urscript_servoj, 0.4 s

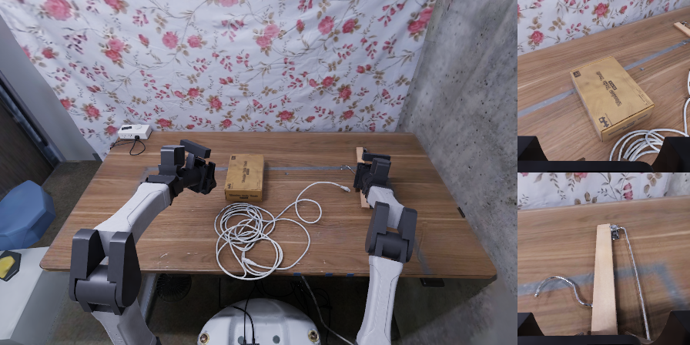R joints -15 151 118 5 -6 -3, 661 -416 11, 87 -13 -47, -15 -99 0, 45. L joints -4 103 82 -14 21 14, 496 166 174, 74 -41 -53, -48 -88 0, 39. Camera -100 -29 837, 70 3 -71, 3 -100 -2
servoj([-0.2703, 2.6314, 2.0535, 0.0807, -0.1058, -0.0557]) # right
rq_move(99) # right
servoj([-0.0695, 1.8006, 1.4345, -0.2397, 0.3698, 0.2428]) # left
rq_move(121) # left

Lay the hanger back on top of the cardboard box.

servoj([-0.2704, 2.6240, 2.0521, 0.0848, -0.1017, -0.0553]) # right
rq_move(94) # right
rq_move(120) # left
